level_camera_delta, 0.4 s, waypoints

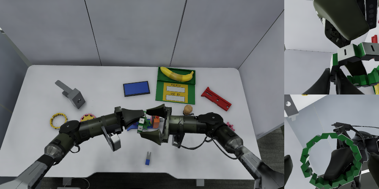R 26 664 235, -97 23 12, -20 -39 -90, 99. L 5 633 250, 95 7 31, -3 99 -12, 8. Camera 952, 2 89 46, 100 -2 0

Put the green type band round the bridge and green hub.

R493500502501500501497 L500500500499500500492
